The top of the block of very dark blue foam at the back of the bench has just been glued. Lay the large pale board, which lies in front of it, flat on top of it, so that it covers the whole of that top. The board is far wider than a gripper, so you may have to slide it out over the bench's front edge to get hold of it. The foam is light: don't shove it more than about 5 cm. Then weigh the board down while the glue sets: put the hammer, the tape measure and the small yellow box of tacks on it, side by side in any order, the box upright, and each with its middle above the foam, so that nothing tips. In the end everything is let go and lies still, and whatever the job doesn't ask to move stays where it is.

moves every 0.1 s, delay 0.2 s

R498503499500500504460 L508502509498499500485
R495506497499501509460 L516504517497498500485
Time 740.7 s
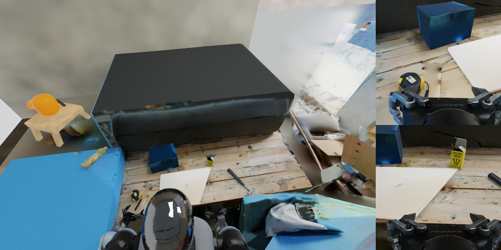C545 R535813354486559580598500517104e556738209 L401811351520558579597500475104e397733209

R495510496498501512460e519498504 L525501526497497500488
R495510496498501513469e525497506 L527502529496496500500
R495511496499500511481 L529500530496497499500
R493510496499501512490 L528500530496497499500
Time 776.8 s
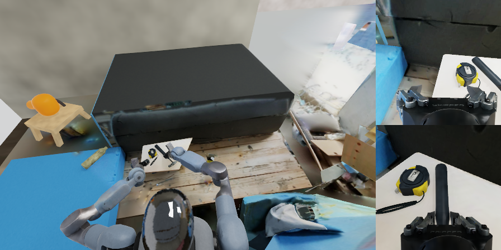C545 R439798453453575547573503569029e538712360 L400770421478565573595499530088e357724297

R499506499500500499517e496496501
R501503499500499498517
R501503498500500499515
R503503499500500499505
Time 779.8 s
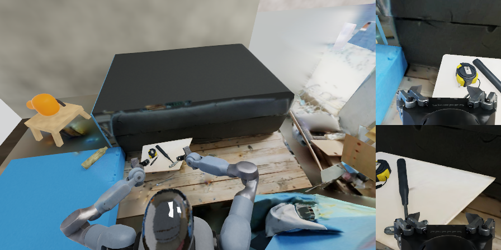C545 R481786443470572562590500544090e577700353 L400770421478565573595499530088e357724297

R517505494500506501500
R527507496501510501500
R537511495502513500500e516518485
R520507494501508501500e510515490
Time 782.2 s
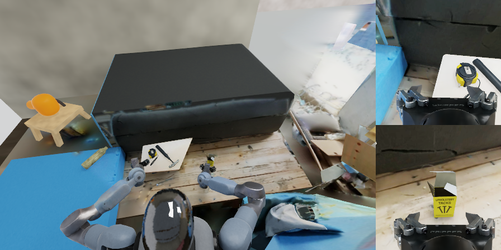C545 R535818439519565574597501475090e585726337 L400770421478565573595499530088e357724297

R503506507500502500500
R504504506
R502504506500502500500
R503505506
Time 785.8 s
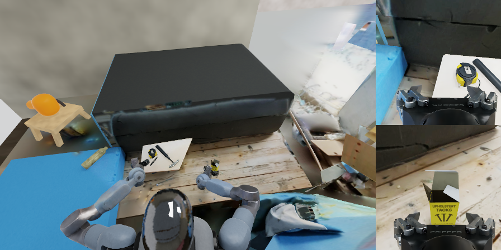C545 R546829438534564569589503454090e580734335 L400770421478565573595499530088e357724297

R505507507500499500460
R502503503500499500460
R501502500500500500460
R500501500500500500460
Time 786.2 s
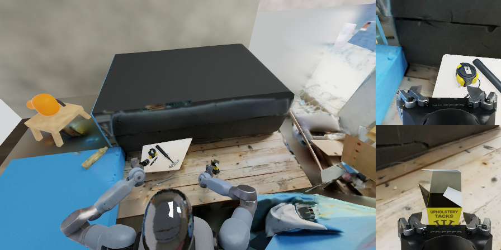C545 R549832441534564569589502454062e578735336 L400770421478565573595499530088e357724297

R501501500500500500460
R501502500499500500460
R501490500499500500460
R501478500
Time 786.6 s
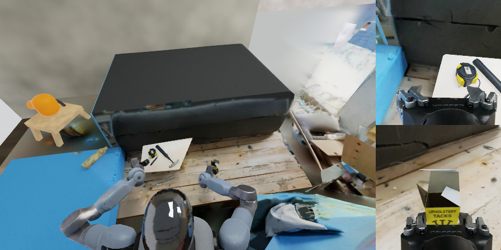C545 R549832441534564569589502454060e579735335 L400770421478565573595499530088e357724297

R494459503501498500490e516490497
R486447506501497500490e516488497
R473448509501495501490
R464453511502493501490
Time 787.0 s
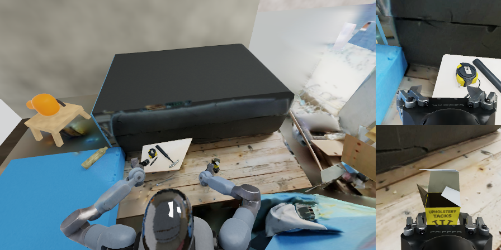C545 R549820440534565568589500455060e582732335 L400770421478565573595499530088e357724297

R461456512502492501490
R460457512501491501490
R459457513501491501490
R460456513501492500490e491494510
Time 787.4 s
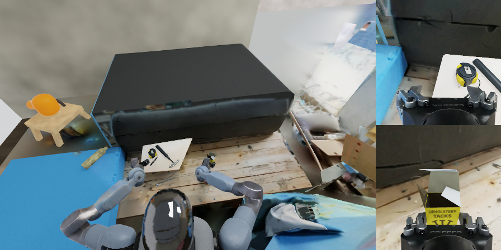C545 R535804444526565572594501465060e582727338 L400770421478565573595499530088e357724297

R460457512501492500490e489495510
R460457512501492501490
R467463511501493501490
R473468510502495501490
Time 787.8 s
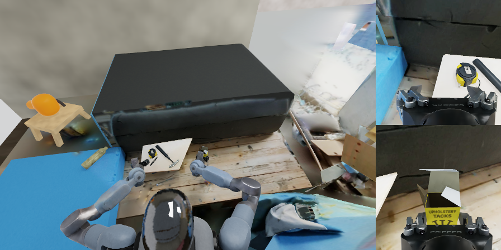C545 R520789448518565574597501476060e579724342 L400770421478565573595499530088e357724297

R486482505
R495491502
R500497501
R500497501
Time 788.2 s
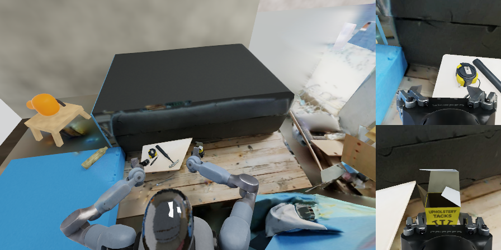C545 R513782450514564576598502480060e577722345 L400770421478565573595499530088e357724297

R500497501
R500497501
R500497501
R500497501
R500498501
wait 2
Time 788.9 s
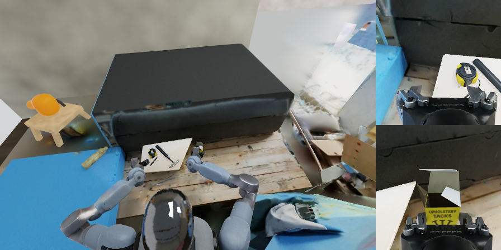C545 R513781451514564576598502480060e577721345 L400770421478565573595499530088e357724297

hold
R488500503500495500490
R476500507500491500490
R467500509500488499490
R464501509499487499490
R464501509499487500490
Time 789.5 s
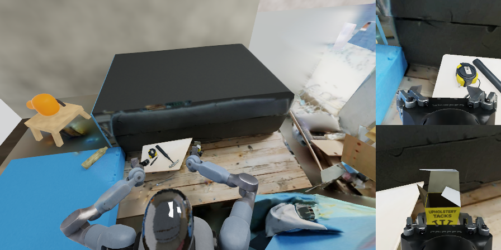C545 R505781453506564577600502491060e575721347 L400770421478565573595499530088e357724297

R466501510500487500490e488503504
R466501510500487500490e487504504
R465503509500488500490
R465502510500488500490
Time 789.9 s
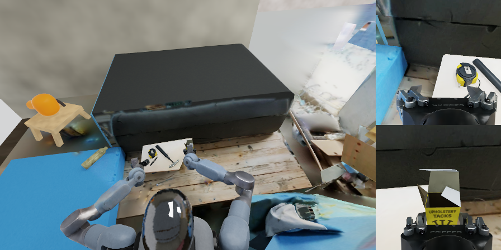C545 R490781456491564576599502511060e571720349 L400770421478565573595499530088e357724297

R464501510500487500490
R466501510500487500490
R467501510500487499490
R467502510500487499490
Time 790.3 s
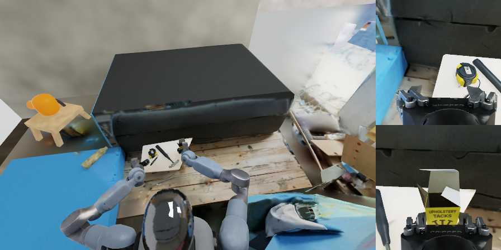C545 R475781460476564573596502529060e564718353 L400770421478565573595499530088e357724297

R466501511500488500490
R467503511499488500490
R467504511499488499490
R469505512500488499490
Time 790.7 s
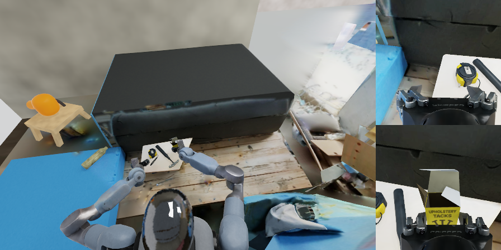C545 R459781463462564567588503547060e556715356 L400770421478565573595499530088e357724297

R478516510500491499490
R488527508500495499490
R498528504
R502524501
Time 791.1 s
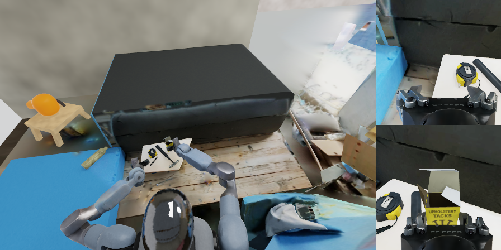C545 R449785467454564561581501559060e547713359 L400770421478565573595499530088e357724297

R501515500
R500511499
R498506499500500501524
R499505498500500501524
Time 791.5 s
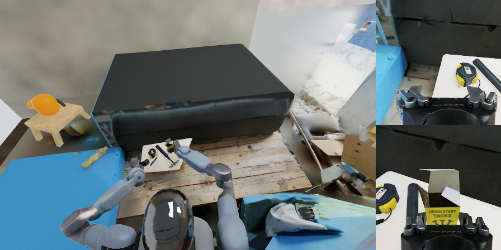C545 R449792467454565561581501559060e543715358 L400770421478565573595499530088e357724297

R499504497500500500521
R499504497499500500507
R505497491
R510489485
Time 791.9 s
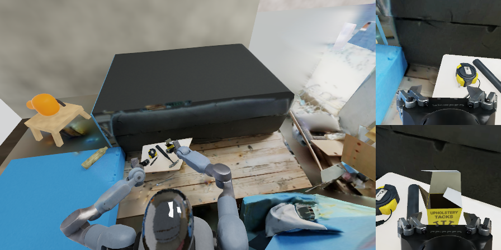C545 R449792467454564561581501559082e546715358 L400770421478565573595499530088e357724297

R517478477
R517469470
R519466469e547480494
R520465471e543477493
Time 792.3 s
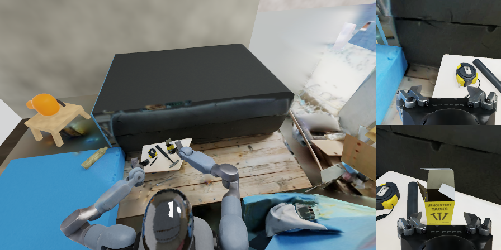C545 R457785460455565562582501558082e557713357 L400770421478565573595499530088e357724297

R525465476
R527467478
R522471482
R517476485
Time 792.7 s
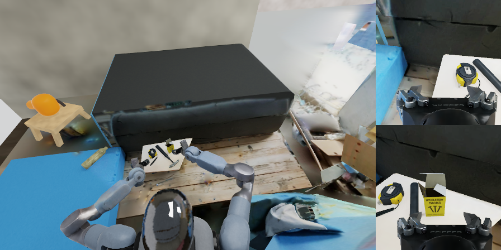C545 R468771451455565561581502558082e573705353 L400770421478565573595499530088e357724297

R508489490e512486496
R502497496e504489500
R499502498
R499503498
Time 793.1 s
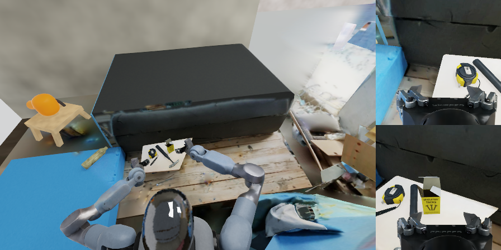C545 R473764448454564561581502559082e581701351 L400770421478565573595499530088e357724297

R499502498
R499502498
R499501499
hold
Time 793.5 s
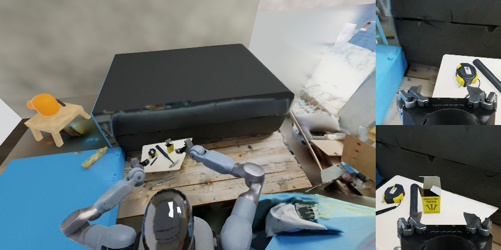C545 R473765448454565561581502559082e581700351 L400770421478565573595499530088e357724297

hold
hold
hold
hold
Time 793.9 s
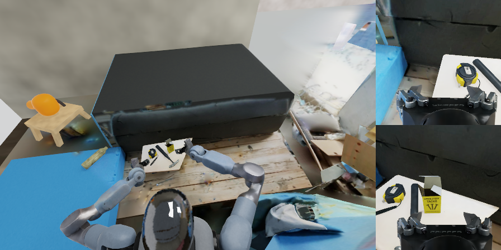C545 R473765448454565561581502559082e581700351 L400770421478565573595499530088e357724297

hold
hold
hold
hold
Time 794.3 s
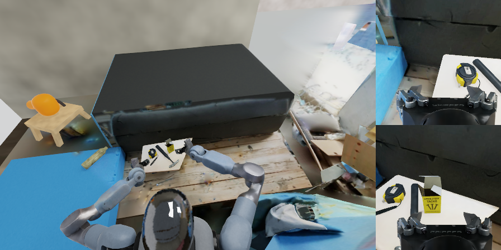C545 R473765448454565561581502559082e581700351 L400770421478565573595499530088e357724297

hold
hold
hold
hold
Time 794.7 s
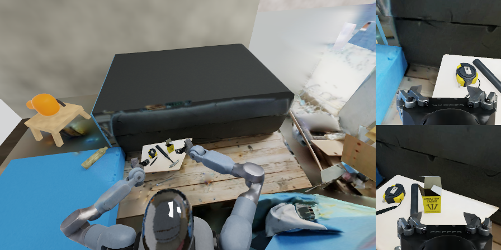C545 R473765448454565561581502559082e581700351 L400770421478565573595499530088e357724297

done
